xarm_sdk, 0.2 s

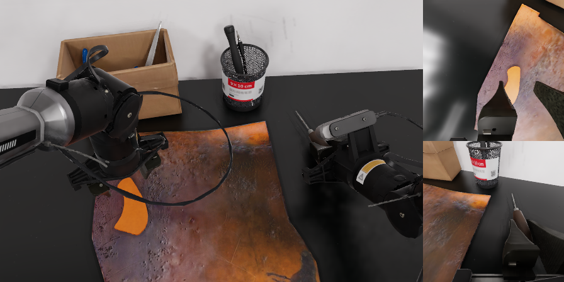R 439 -167 32, 81 26 -53, 32 -95 3, 22. L 375 164 53, 16 10 -98, 48 -87 -1, 56. Camera 40 30 575, 61 -1 -79, -4 -100 -2
right.set_servo_cartesian([438.6, -166.9, 31.6, 177.2, -58.2, 21.0])
right.set_gripper_position(191)
left.set_servo_cartesian([374.8, 164.2, 53.3, -179.4, -11.1, 28.9])
left.set_gripper_position(477)

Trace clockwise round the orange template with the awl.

right.set_servo_cartesian([460.5, -170.2, 21.7, 179.3, -61.5, 17.1])
right.set_gripper_position(0)
left.set_servo_cartesian([379.6, 162.8, 53.3, -179.9, -12.3, 28.7])
left.set_gripper_position(483)
